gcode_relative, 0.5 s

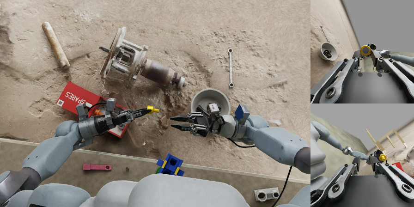R 293 9 385, -10 97 24, 80 22 -56, 31. L 331 100 330, 39 -91 13, -35 -2 94, 29. Camera 100 44 1551, 21 3 -98, 14 -99 0

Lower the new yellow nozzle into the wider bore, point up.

T1 G91 G1 X21.1 Y12.2 Z-58.0 A0.7 B19.0 C-20.1 S29.8
T2 G91 G1 X0.0 Y0.0 Z0.0 A0.0 B0.0 C0.0 S0.0
